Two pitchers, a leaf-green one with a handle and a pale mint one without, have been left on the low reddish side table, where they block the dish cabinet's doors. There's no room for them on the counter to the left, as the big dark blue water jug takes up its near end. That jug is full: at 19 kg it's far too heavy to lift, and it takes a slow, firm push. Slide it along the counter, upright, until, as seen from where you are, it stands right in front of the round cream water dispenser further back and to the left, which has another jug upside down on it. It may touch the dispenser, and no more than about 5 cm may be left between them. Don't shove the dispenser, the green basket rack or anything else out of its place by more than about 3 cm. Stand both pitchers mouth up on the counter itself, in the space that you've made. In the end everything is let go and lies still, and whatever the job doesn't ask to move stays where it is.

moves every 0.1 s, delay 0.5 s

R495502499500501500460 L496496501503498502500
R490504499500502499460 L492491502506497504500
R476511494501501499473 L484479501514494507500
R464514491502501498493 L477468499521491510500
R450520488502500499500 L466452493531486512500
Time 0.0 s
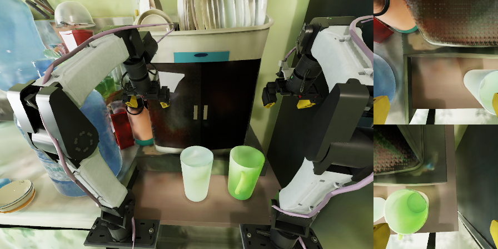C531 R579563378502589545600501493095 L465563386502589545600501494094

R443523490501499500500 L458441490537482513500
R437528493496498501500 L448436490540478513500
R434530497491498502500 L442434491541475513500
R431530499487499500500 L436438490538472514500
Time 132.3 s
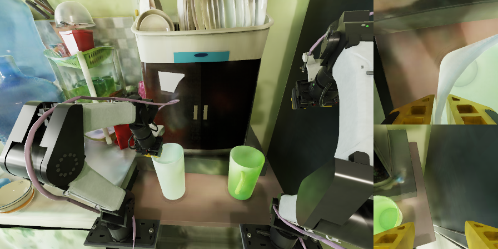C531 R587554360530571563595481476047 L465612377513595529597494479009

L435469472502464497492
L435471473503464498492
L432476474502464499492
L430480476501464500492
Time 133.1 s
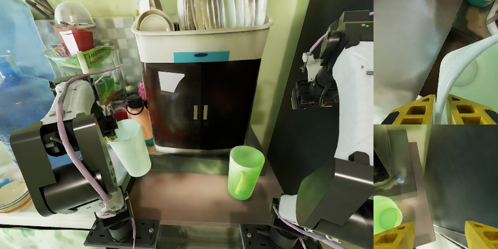C531 R587554360530571563595481476047 L425587368492591541588487546009

L433510478494467501492
L441510479495472502492
L458506483497479503492
L470502486498485503492
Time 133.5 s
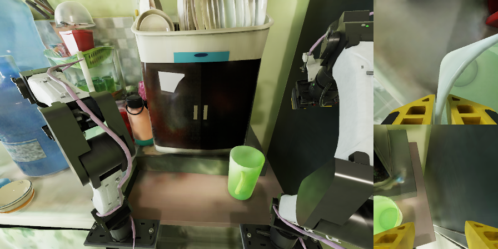C531 R587554360530571563595481476047 L402584360478592532562488578009

L482499492499491503492
L488497496500494503492
L492497498500496503492
L493497498500497503492
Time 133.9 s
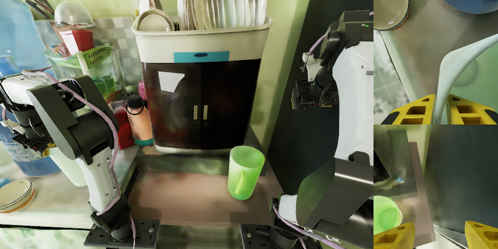C531 R587554360530571563595481476047 L383589353474595517534493594009

L493497498500497503492
L493497498500497503492
L494497498500498502492
L495498498
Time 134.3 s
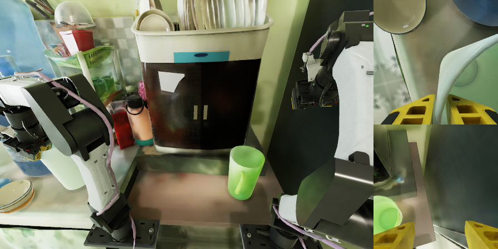C531 R587554360530571563595481476047 L379589351473595514526494596009

L497499499
hold
hold
hold
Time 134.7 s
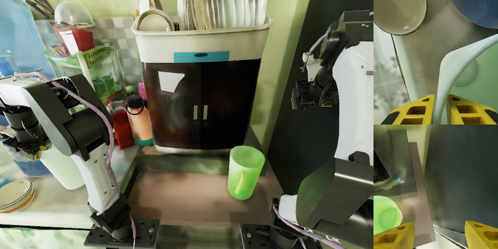C531 R587554360530571563595481476047 L378589351472595514525493597009

hold
hold
L500502500
L499504501499500501492
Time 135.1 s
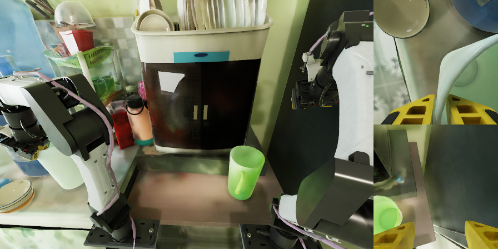C531 R587554360530571563595481476047 L377589350470595513524494597009

L499509501
L500515501
L502519500
L505520499
L505515499
L504511499499500499492
L504506499
L504504500
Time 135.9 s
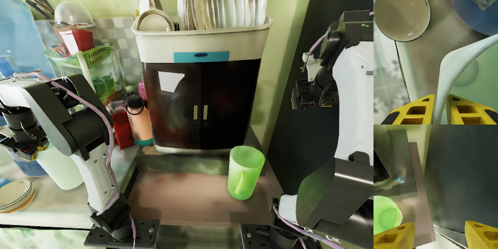C531 R587554360530571563595481476047 L376590350469594513523494597009

L504504500
L505504499
L504504499
L504504499
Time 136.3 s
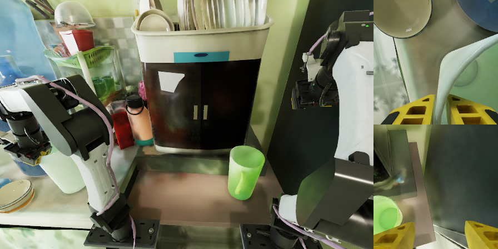C531 R587554360530571563595481476047 L376594350470595512523495597009

L504504499
L504504499
L504504499
L503504499
L503504499
L503504500
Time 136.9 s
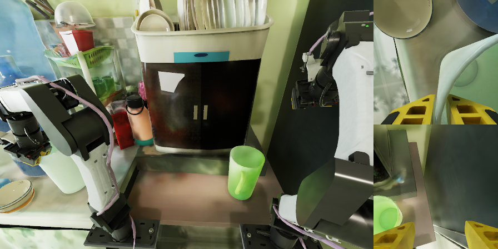C531 R587554360530571563595481476047 L376594350469594512522495597009

L502504500
L502503500
L502503499
L502503499
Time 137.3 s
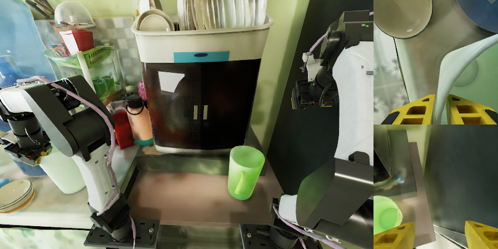C531 R587554360530571563595481476047 L376594350468594512522495597009

L502503499
L502503499
L502503499
L502503499499501499540
L502503499499500499540
L501501499499500499533
L498495501500500502507
L496492501501500503500
L496492501501500503500
L496492501501500503500
L496492501501500503500
L498489500
